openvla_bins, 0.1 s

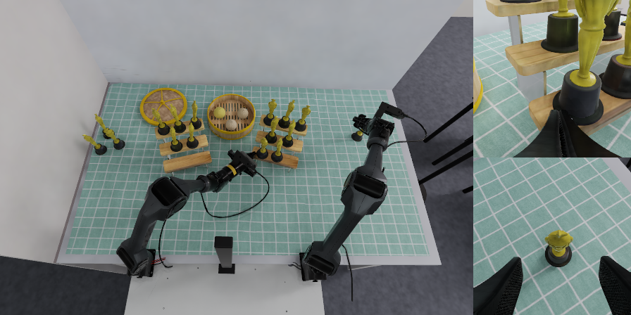R 539 -131 1051, 34 -17 92, 85 47 -23, 64. L 69 -11 1078, 68 -47 56, 70 64 -31, 0. Camera 1022, 2 -46 -89

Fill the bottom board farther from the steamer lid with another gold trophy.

129 128 130 128 128 128 166 128 128 128 129 128 127 0
